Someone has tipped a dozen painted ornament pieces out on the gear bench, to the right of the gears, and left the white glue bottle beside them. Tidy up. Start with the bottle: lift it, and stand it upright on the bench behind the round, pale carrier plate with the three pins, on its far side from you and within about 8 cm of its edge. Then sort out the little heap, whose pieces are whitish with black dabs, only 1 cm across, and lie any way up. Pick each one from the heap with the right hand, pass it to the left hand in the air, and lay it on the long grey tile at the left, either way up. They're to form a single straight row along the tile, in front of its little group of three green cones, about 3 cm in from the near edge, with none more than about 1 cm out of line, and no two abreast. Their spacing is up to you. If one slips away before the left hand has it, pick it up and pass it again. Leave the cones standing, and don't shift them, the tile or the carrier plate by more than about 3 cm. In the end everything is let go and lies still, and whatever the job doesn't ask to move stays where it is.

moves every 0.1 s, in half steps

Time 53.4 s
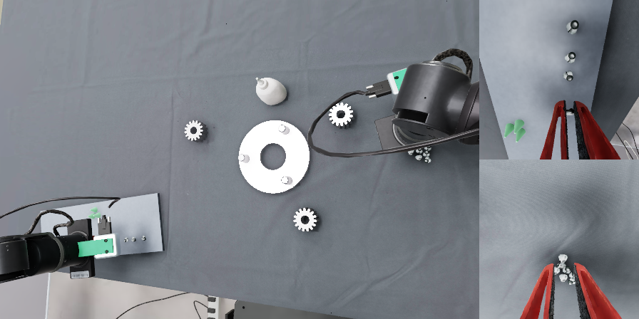C568 R512670271499600500598501521018 L362667225500600500512500401008

R498508498 L502514500
R498516498 L502522500
R498522498 L502528498
R500524496 L502522498
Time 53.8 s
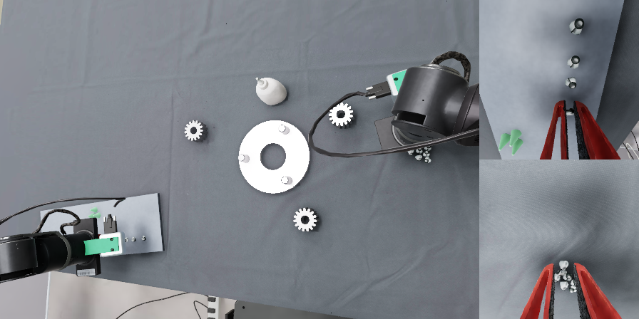C568 R512673271499600500598501521018 L362671225500600501512501401008

R500522496 L502514498
R500516498 L502506500500500500514
R498508498 L500502500500500500513
R498502498500498500482 L500500500500500500509
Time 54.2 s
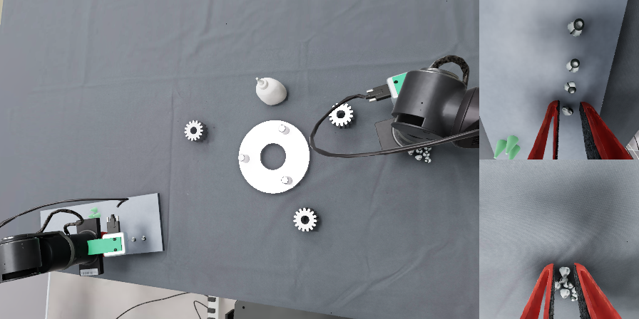C568 R512676271500600500598500521013 L362673225500600500512500401019

R500502498500498500482
R498502498500500500493
R498502498500500500493
R498502498500500500493
L500494500
L500490500
R500496498 L502476500498502500500
R500490498 L504462502496504498500
